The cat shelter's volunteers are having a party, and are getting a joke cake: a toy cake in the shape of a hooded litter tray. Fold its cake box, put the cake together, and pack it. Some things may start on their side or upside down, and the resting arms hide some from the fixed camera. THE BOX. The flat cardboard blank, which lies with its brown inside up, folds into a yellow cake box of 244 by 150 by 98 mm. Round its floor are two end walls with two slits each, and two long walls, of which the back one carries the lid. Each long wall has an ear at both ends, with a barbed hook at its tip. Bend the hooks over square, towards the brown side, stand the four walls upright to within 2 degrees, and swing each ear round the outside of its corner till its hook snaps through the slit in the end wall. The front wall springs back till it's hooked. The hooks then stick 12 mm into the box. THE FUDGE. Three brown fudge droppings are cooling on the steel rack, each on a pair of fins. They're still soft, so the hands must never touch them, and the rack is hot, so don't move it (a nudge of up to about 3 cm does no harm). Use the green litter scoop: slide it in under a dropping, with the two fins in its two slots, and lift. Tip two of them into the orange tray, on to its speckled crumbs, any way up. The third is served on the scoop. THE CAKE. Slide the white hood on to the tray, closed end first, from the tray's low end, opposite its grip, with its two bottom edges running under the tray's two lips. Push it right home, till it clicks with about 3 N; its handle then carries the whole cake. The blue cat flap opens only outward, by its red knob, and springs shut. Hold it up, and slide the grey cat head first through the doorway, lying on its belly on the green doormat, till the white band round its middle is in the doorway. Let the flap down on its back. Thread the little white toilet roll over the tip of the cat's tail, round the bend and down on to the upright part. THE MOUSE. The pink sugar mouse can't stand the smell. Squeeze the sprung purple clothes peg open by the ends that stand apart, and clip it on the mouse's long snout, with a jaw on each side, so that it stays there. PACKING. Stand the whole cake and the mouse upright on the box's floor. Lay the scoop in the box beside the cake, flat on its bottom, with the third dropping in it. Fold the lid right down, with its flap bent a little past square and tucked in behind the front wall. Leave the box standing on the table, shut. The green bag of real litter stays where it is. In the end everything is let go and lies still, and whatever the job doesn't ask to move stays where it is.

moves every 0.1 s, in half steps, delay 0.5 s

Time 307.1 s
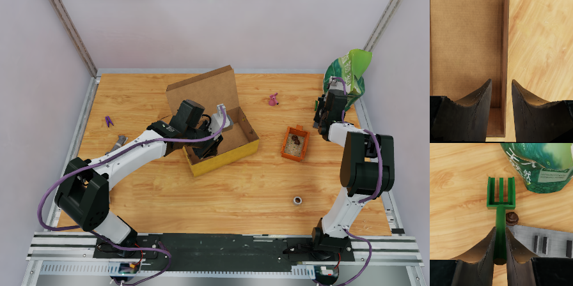C559 R601722416523552582597498474013 L498706365566571526542495409023

R497484512512498501490
R495486512510498501490
R497488510510498501490
R497492508508498501490
R497490508508498501490
R498492506508498501490
R498494506506498500490
R498494506506500500490
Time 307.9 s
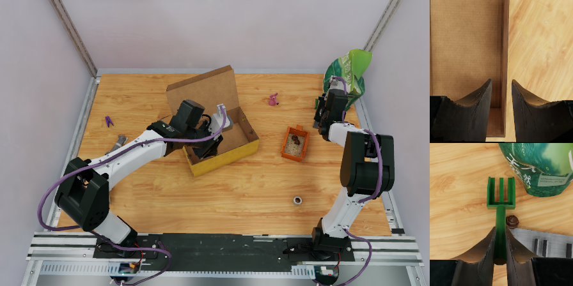C559 R601721417522551583597499475013 L498706365566571526542495409023

R498494506506500500490
R498494506506500500490
R498494506506500500490
R498494506506500500490
R498494506506500500490
R498494504
R496496502
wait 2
R496502498
hold
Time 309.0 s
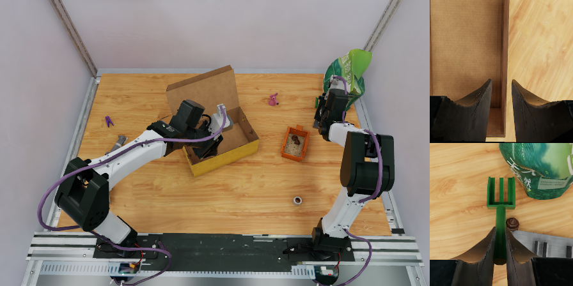C559 R601720418522549585597500475013 L498706365566571526542495409023

R496502498
R496502498
R496502498
R496502498
R496502500
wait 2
R498504498
